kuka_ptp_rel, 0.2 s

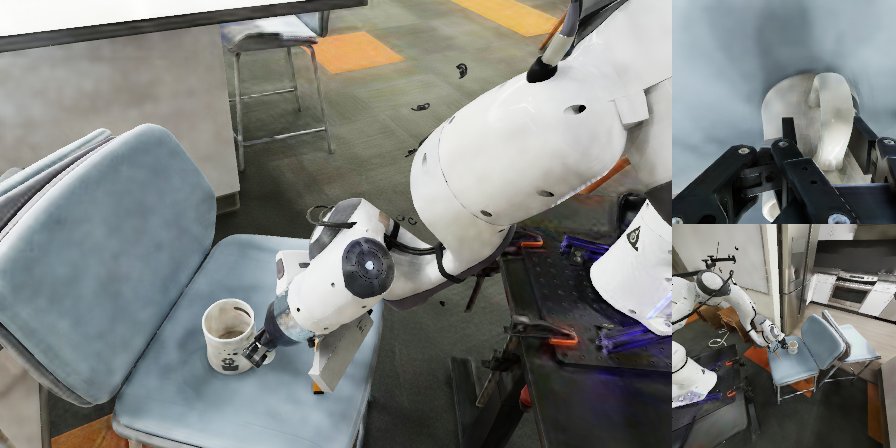R joints 49 62 -41 -116 -42 193 99, 617 101 75, 47 -22 -85, 42 91 0, 40. Camera 480 529 749, 3 -74 -67, -100 -8 4

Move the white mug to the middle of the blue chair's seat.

PTP_REL {A1 0.05, A2 -0.05, A3 -0.03, A4 -0.06, A5 -0.02, A6 -0.03, A7 0.01}
GRIP(40.2)
